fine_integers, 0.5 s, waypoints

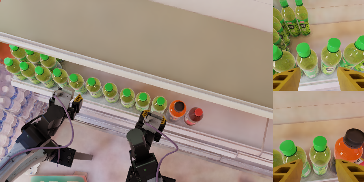R 251 -166 245, 90 -9 -42, -10 -99 0, 45. L 239 163 249, 86 -10 -50, -11 -99 1, 50. Camera 56 -145 1495, 21 6 -98, 28 -96 0
25138,-16572,24475,25943,-1334,16623,4457,23903,16293,24950,26670,-1408,15385,4986

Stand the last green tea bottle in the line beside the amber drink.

24929,-16966,24475,25983,-1444,16239,4534,23876,16300,24866,26736,-1383,15366,4986
